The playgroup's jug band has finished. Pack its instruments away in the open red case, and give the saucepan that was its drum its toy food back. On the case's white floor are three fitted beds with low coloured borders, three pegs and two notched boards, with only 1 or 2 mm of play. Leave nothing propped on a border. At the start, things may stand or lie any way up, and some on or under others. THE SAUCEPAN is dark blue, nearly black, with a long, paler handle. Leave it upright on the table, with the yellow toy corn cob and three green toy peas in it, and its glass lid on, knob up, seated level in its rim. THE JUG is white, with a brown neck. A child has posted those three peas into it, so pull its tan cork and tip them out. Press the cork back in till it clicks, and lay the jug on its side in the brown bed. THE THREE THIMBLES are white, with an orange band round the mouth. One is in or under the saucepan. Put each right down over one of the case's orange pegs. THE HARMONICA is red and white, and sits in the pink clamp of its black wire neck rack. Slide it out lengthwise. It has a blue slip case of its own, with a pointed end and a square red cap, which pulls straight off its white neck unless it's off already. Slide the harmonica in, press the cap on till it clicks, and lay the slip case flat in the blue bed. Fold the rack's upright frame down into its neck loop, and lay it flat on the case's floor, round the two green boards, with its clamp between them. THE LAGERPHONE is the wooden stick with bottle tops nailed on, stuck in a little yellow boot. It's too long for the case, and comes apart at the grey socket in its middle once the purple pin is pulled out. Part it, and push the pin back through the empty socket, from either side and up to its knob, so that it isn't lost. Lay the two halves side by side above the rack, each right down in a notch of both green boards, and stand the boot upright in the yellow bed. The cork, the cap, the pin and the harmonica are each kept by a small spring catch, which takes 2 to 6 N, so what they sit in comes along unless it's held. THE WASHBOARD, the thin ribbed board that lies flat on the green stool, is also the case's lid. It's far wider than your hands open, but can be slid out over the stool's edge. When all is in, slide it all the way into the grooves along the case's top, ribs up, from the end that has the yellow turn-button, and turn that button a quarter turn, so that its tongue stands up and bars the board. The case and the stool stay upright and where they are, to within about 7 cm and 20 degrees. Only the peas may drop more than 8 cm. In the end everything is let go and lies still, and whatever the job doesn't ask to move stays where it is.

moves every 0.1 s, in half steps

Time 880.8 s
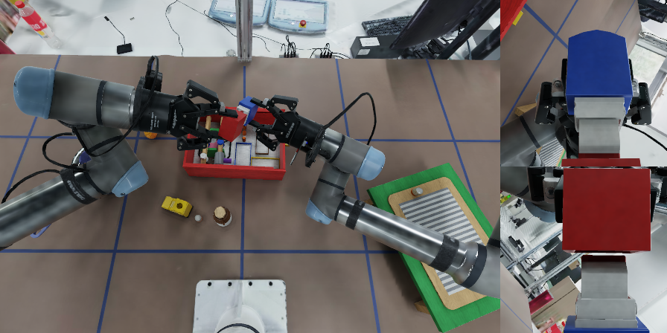C569 R501621337409492541530419550050 L494606315592538505530419551049

L504516524
L508518521503492504490
L511514518505488507490
L515514516506484509490
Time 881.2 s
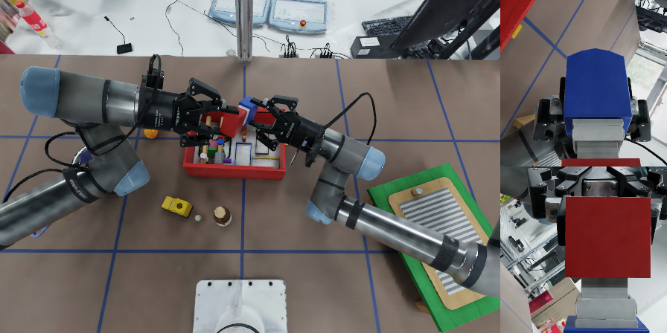C569 R501621337409492541530419550050 L495608319592539508530419551049

L514514510506486509490
L510514508503490506490
L507512507503494504490
L505510505
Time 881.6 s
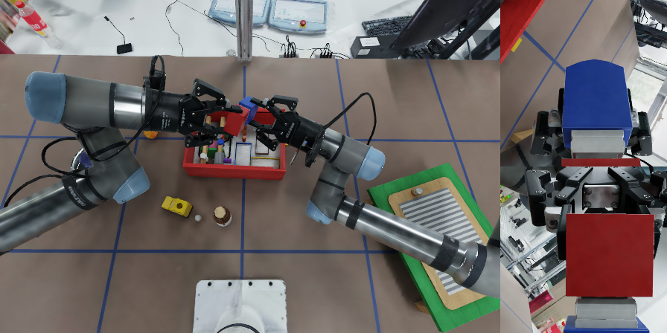C569 R501621337409492541530419550050 L496609320590542513530419551049

L503506504
L498504502
L498504502498504498490
L498504502497508494490
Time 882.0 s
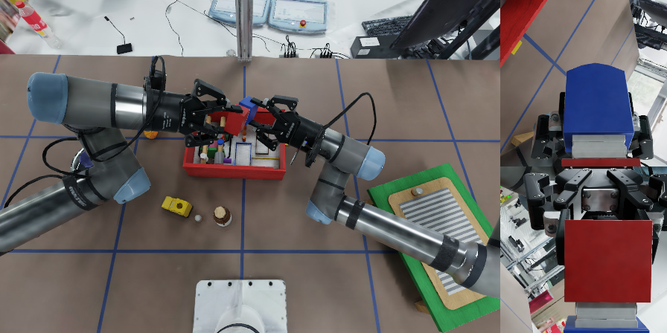C569 R501621337409492541530419550050 L496610320590542513530419551049

L499504504495512493490
L497502507494514491490
L499504506497512492490
L501504506497508494490
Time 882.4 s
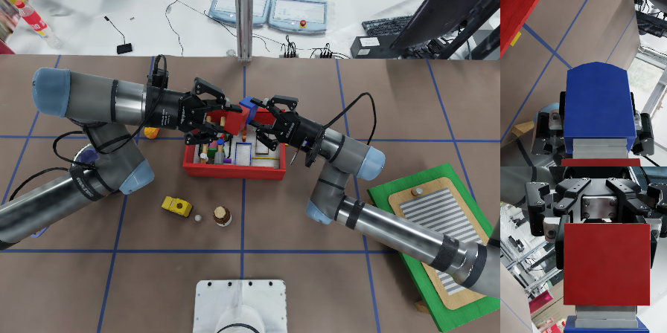C569 R501621337409492541530419550050 L496610321592539508530419551049

L503506508500506498490
L503504506
L503504506
L503504506
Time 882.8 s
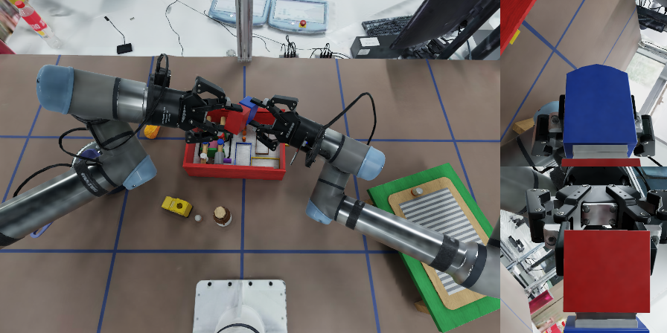C569 R501621337409492541530419550050 L496611322592538506530419551049

L503504506
L503504506
L503506506
L503506506
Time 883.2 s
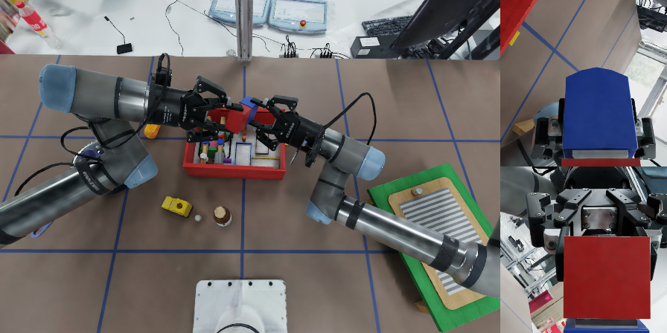C569 R501621337409492541530419550050 L497612322592538506530419551049

L503506506
L503504506
L503504506
L503504506
